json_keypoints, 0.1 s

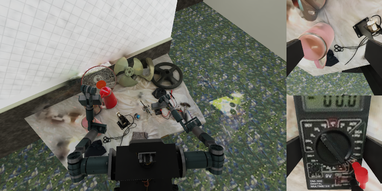R 573 -162 23, 13 1 -99, 13 -99 0, 68. L 458 396 391, -1 3 -100, 1 -100 -3, 79. Camera -84 17 1506, 49 -2 -87, -5 -100 -1
{"right": {"points": [557.5, -163.2, 142.1, 567.4, -118.1, 23.0, 578.6, -205.1, 23.2]}, "left": {"points": [458.4, 392.9, 510.5, 458.3, 346.6, 389.2, 457.0, 445.7, 391.9]}}

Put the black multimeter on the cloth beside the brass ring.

{"right": {"points": [557.5, -163.2, 142.1, 568.0, -122.4, 23.0, 578.0, -200.8, 23.2]}, "left": {"points": [458.5, 392.9, 510.4, 458.3, 346.2, 389.1, 457.0, 446.2, 391.8]}}
